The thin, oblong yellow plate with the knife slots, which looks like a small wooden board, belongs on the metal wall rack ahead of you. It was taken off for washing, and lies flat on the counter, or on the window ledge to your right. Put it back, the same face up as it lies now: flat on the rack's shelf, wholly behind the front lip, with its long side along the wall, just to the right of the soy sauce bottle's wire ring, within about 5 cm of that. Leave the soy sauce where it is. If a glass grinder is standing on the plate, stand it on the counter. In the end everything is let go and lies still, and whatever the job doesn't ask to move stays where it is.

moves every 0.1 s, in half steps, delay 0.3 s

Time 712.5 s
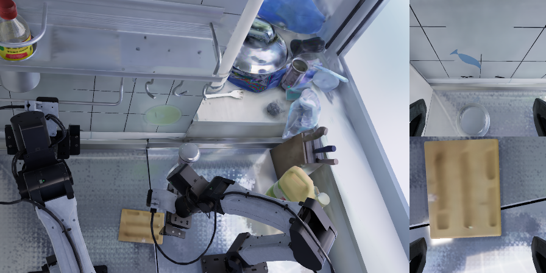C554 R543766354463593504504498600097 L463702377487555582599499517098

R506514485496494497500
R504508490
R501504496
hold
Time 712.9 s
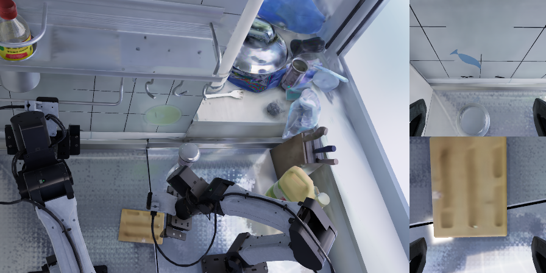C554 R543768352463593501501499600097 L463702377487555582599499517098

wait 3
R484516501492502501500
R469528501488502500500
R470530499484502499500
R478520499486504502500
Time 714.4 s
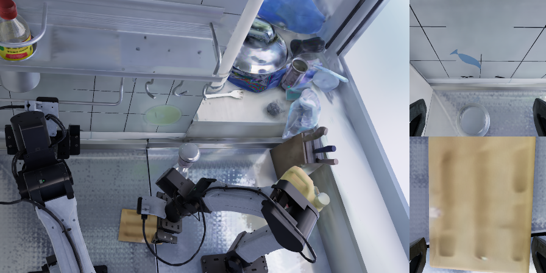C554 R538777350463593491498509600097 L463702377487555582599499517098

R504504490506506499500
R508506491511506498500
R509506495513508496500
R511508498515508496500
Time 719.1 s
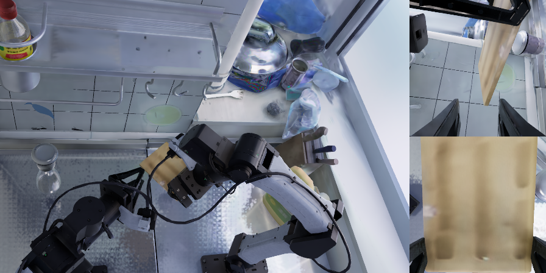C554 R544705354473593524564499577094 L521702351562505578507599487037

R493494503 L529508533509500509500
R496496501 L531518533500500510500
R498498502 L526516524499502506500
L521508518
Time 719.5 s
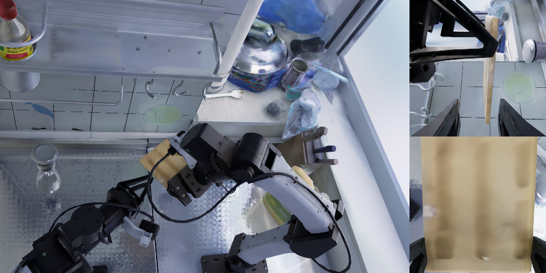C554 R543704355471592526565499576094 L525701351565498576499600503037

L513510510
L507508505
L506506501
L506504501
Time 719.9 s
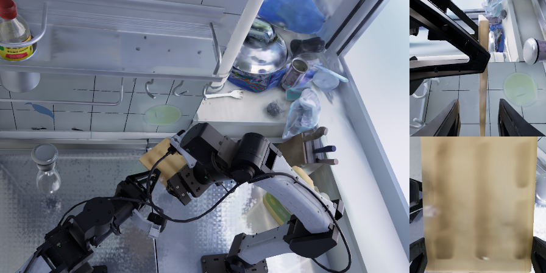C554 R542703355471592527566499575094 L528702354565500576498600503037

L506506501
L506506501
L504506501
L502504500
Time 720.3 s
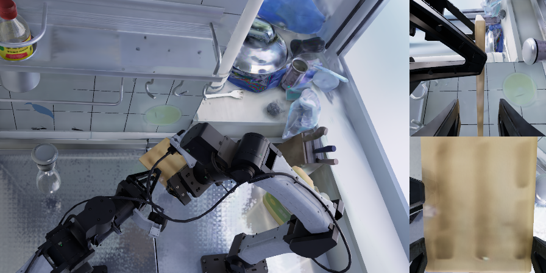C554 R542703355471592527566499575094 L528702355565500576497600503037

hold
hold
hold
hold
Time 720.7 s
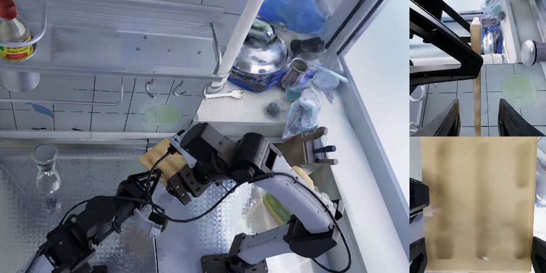C554 R542703355471592527566499575094 L529703355566500576497600502037

L500498500500500500463
L500496500500500500463
L500496500500500500487
L500496500498500500495
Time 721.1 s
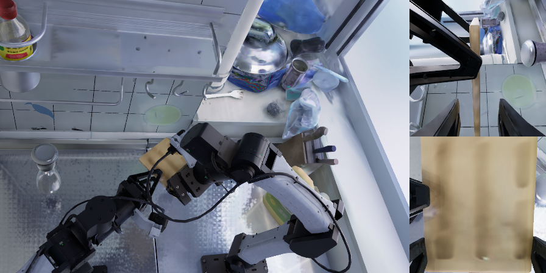C554 R542703355471592527566499575094 L529703355566500575497600502013

L500496500498500500495
L500496500498500500495
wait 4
L500496500
L500496500
hold
hold
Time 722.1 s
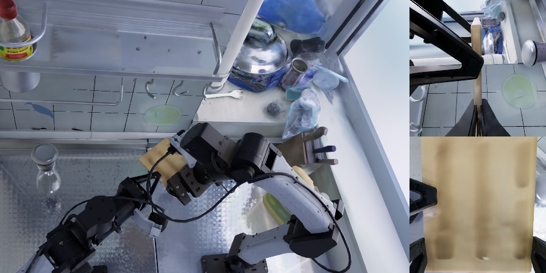C554 R542703355471592526566499575094 L529703355566500575497600503005

hold
hold
R500502500500498500514
hold
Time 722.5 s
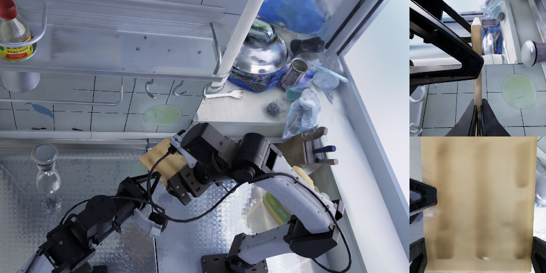C554 R542703355470592526566500575094 L529703355566501575496600502005

hold
L498496498
L496494497
L496494497
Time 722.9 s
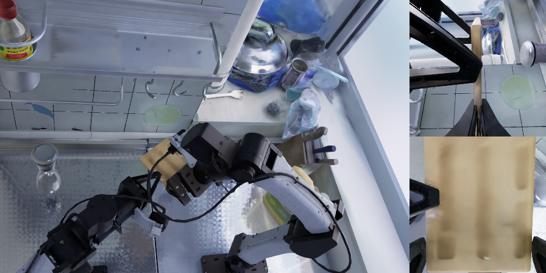C554 R542703355470591527565499576097 L529703355566502575497600500005

R501502496 L498494498
R499502496 L498494498
R510472489506500511500 L498496498
R523440483515502521500 L498496498
R558424507523512534500 L498496498
R591416541530526543500
R607440568533536536500
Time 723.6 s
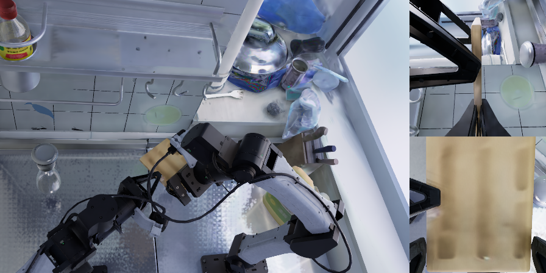C554 R543702354469591528564499576097 L529703355566502575497600501005

R604480569528536517500
R580508557518528503500 L485474496502496498495
R561522548513520496500 L469448491503494494495
R535516524507508497500 L448406484506490491495
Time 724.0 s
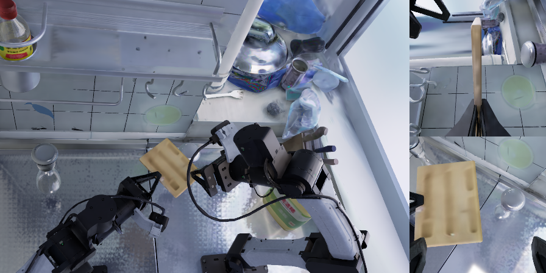C554 R557689361454575548575504566097 L529703355566501575497600501005

R517506505 L435378477508486485495
R504500499 L431370465513486484495
L428372456513484484495
L425376460510478487495
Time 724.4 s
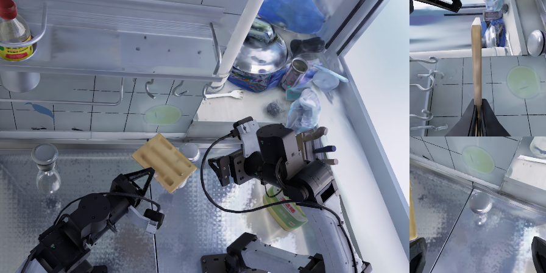C554 R566692368461571559583500556097 L521692353560499580498600503005

L420376469508470489495
L420374495499458494495
L426380521490450500495
L443386540477454502495
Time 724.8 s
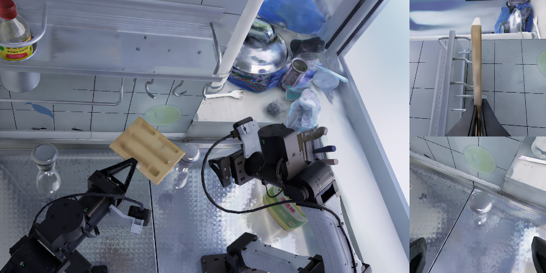C554 R566692368460571558582499557097 L509670345552488584505599511005

L456392546469460503495
L458416548470460497495
L449442551472454496495
L455468541478452497495
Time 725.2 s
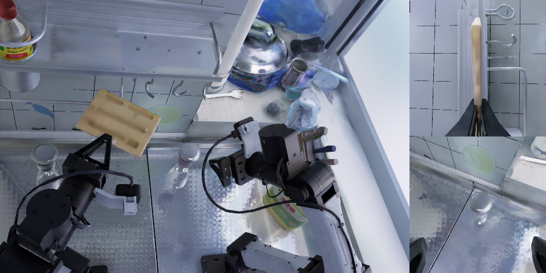C554 R567692368460571559583500556097 L497649347529499596498600502005

L458470534488452500495
L453478527496452499495
L440486521500448498495
L456494509503466496495
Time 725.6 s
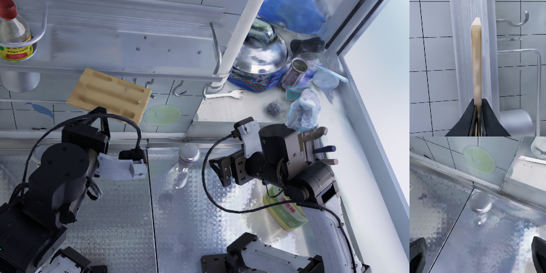C554 R567692368460571559583500556097 L496641352520513597496599487005

L475498504501482496495
L489500504500490498495
L497502504500494498495
L501502504
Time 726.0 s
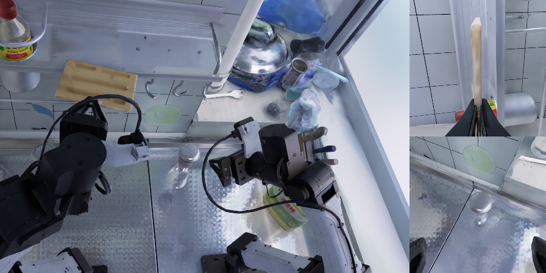C554 R567692368460571559583500556097 L489639354502513599498599487005

L501502504
L503504505
L505504505
L507504505
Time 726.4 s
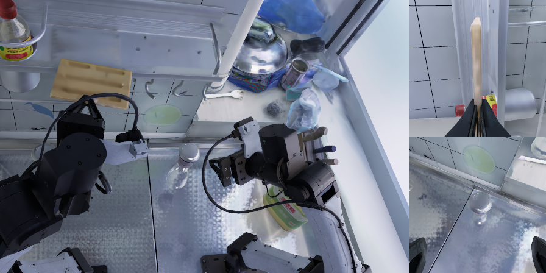C554 R567692368460571559583500556097 L488639354498512599499599488005

L510506504
L510506504
L506504503
L504502503
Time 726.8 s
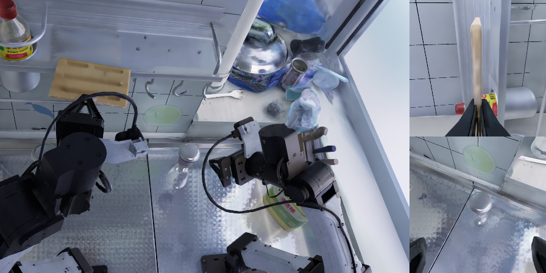C554 R567692368460571559583500556097 L487639354497511599500599489005

hold
hold
hold
hold
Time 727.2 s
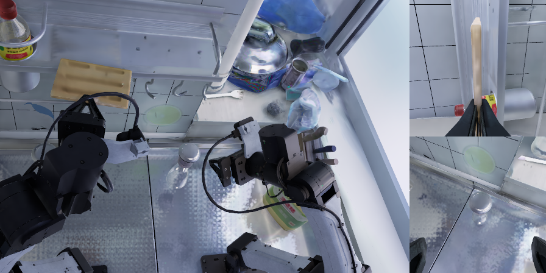C554 R567692368460571559583500556097 L488639355498512599499599488005

hold
hold
L499500518498494500495
L500500538498486500495
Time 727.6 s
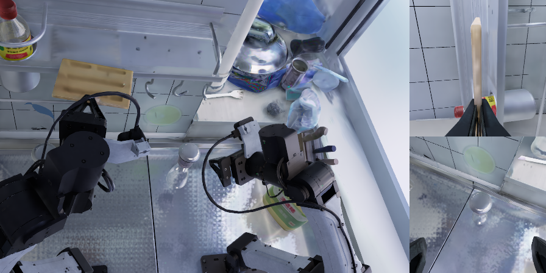C554 R567692368460571559583500556097 L488640355498512599499599488005

L504508563496486501495
L510522579493492503495
L507534580491498503495
L511538573493504503495
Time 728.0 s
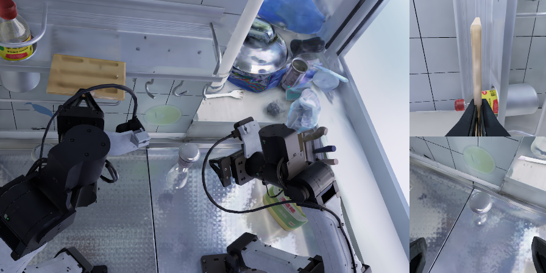C554 R567692368460571559583500556097 L485638360487511599503599489005

L512538555496508501495
L509538542496508501495
L508534524498508502495
L506530513500506500495
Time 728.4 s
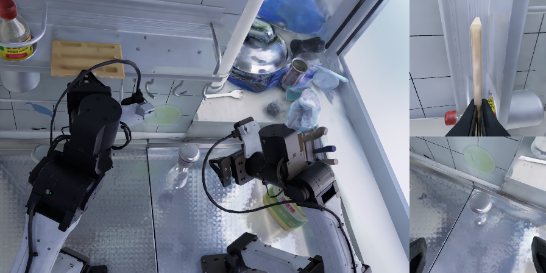C554 R567692368460571559583500556097 L485644373481514597502599486005

L504518501
L502506490
L501504492
L501504494
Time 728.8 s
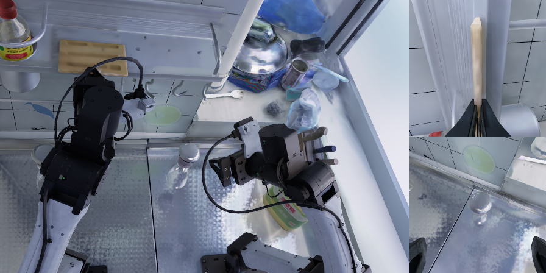C554 R567692368460571559583500556097 L486649378483516597502599484005

L501504494
L501504494
L501504496
hold
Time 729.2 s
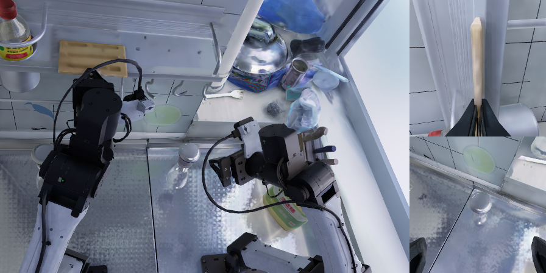C554 R567692368460571559583500556097 L486649378483516597502599484005

hold
hold
L500502500498500502540
L500502500498500502540
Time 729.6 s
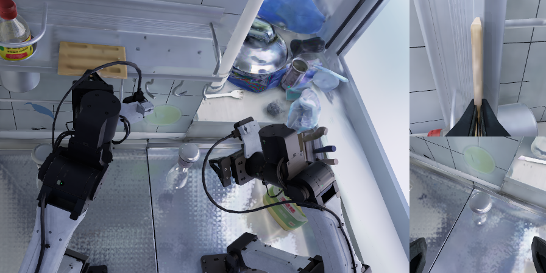C554 R567692368460571559583500556097 L486649377484515598502599485005

L500500500500500500540
L500496498500500498522
L500498500500500500514
hold
L498494498
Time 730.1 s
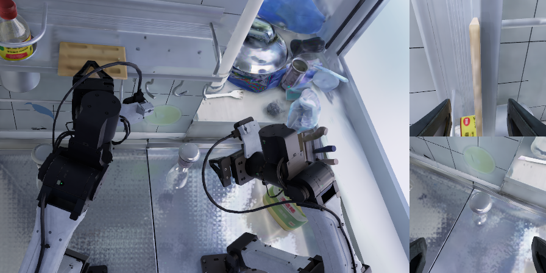C554 R567692368460571559583500556097 L486650377484516597501599484062

L498496498
L500496498
L502512502492500497500
L505528505485500496500
L503534507481500493500
L502532512481500491500
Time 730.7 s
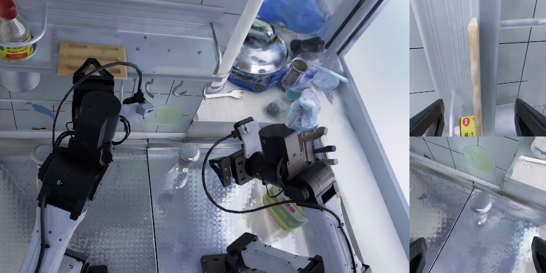C554 R567692368460571559583500556097 L486651377484518597501598482065

L500526510487500492500
L503518507493500491500
L503520505495500493500
L503524505495500495500
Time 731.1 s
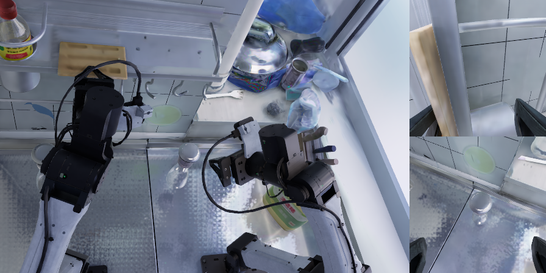C554 R567692368460571559583500556097 L486657378484529594502596471065

L503524507
L503526509494500497500
L503526509492500499500
L503526509492500499500
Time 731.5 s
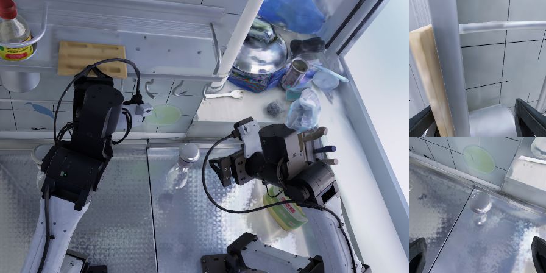C554 R567692368460571559583500556097 L486657378485529594503596471066

L503524509492500499500
L503524507492500499500
L501522506494500499500
L501520504494500499500
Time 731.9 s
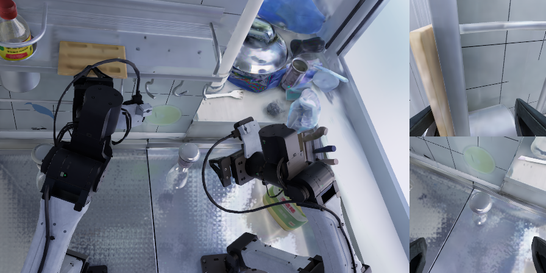C554 R567692368460571559583500556097 L486657378485529595504596471066

L501520504494500501500
L501516504494498501500
L501516504494498501500
L501516504494498501500
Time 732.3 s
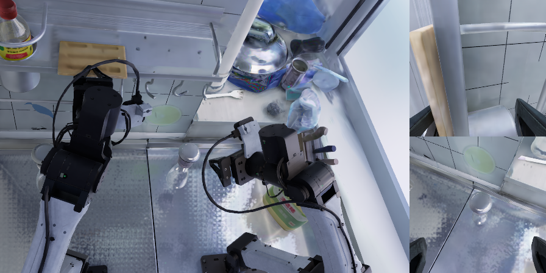C554 R567692368460571559583500556097 L486657378485528595505596472066

L499516504494498501500
L499516504494500501500
L501516504494500501500
L501514504
L501514504
L501514504
L501514504
L498516512
L497516520
L497518532
L495522544493500503500
L498522552493500503500
L499524555493502503500
L502524553493504503500
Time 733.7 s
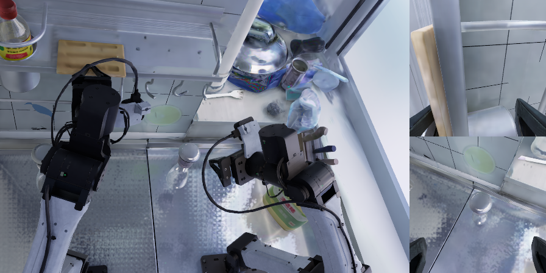C554 R567692368460571559583500556097 L485658380485528595506596473066

L502528553491504505500
L503520545493506505500
L505512533495506503500
L506512525495506503500
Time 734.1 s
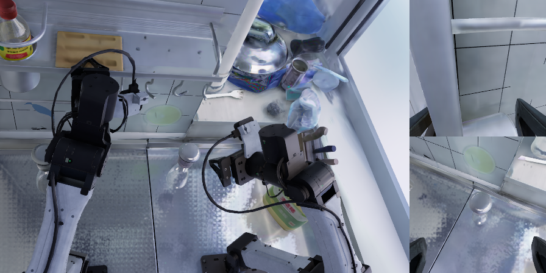C554 R567692368460571559583500556097 L484660387483529594507596472067

L506512523495506503500
L507512519495506503500
L507512519495506505500
L507512519495504505500
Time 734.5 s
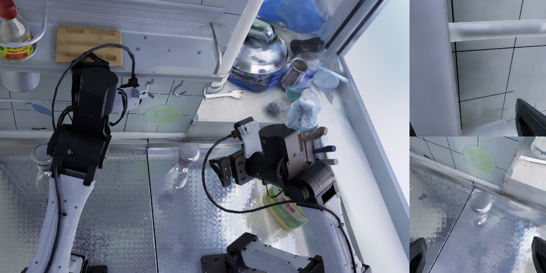C554 R567692368460571559583500556097 L483660389483529594507596472067

L507512519495504505500
L507512517495504503500
L506512511495504503500
L505512509496504501500
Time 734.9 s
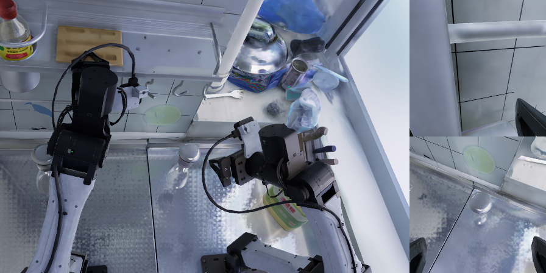C554 R567692368460571559583500556097 L483660390484529594506596472067

L505512507
L505512507
L505512507
L505512507
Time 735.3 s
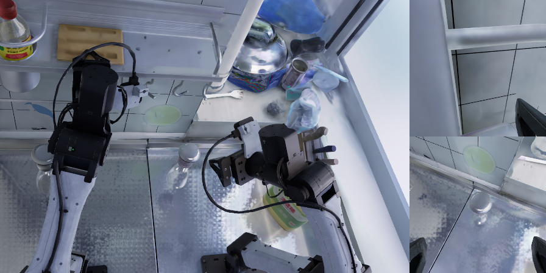C554 R567692368460571559583500556097 L483660390484528594506596472067

L505512507
L505512507
L505512507
L505512507
L505512507
L505498505
L505486505
L505468505504502503500
L504454503512502504500
L502444500520500503500
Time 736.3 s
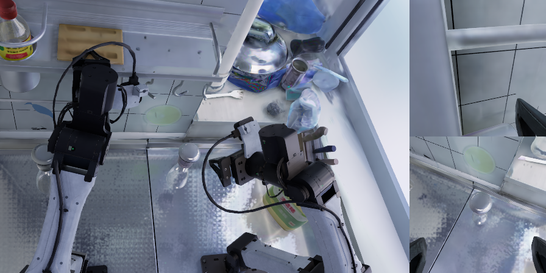C554 R567692368460571559583500556097 L484660391484530594505595471067

L501436496524500504500
L501434484530500503500
L500436474534500503500
L501438441532496503500
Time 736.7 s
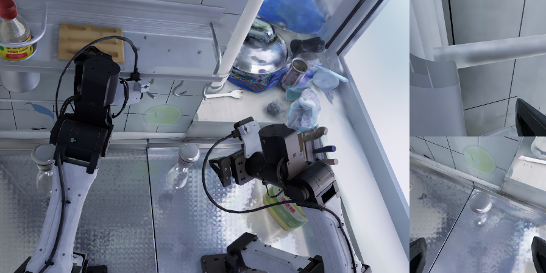C554 R567692368460571559583500556097 L484660393485531594504595469067

L502440411528496502500
L501420379526502500500
L496408362525508498500
L493382377529512497500
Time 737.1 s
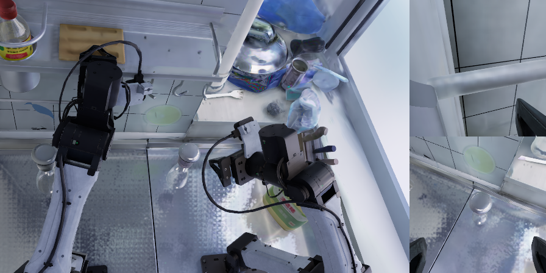C554 R567692368460571559583500556097 L487660393487527596501596473067

L496356396535514494500
L498354421537516494500
L499366433535514494500
L499402453529510497500
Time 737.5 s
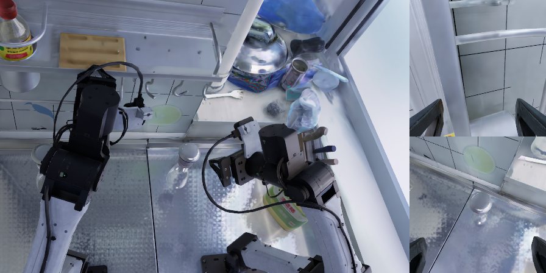C554 R567692368460571559583500556097 L488655378492527596498596472067

L502426462525506498500
L498438461523504498500
L492436458525500498500
L491432456527500496500
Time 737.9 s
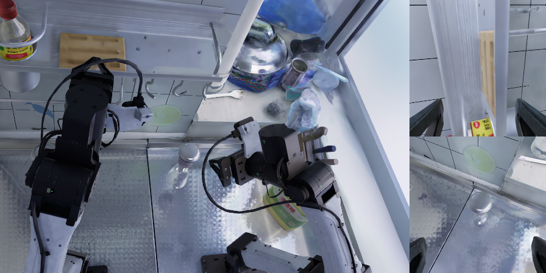C554 R567692368460571559583500556097 L489645373499522598498598478067

L489432454527498496500
L490444464523498498500
L493462470514498498500
L494482485508498499500
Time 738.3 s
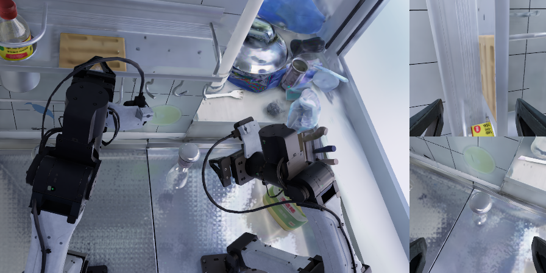C554 R567692368460571559583500556097 L489642372501519598499598481067

L496494497
L499506506
L499510508
L501510508
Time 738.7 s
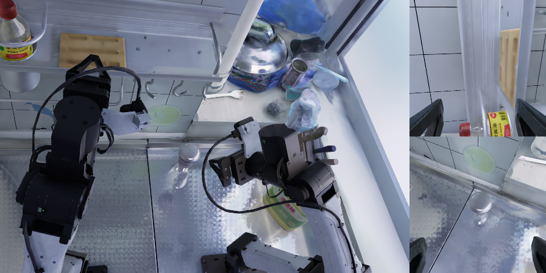C554 R567692368460571559583500556097 L488635367501509600500600491067

L501510508
L501506506
L499504504
hold
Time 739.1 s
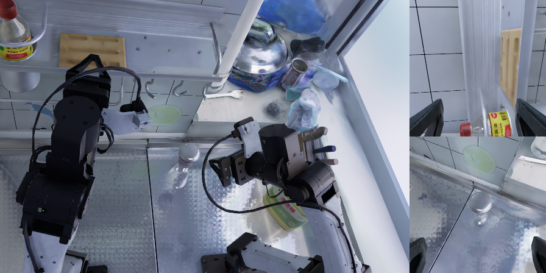C554 R567692368460571559583500556097 L488636367501510599500599490067

hold
hold
hold
hold
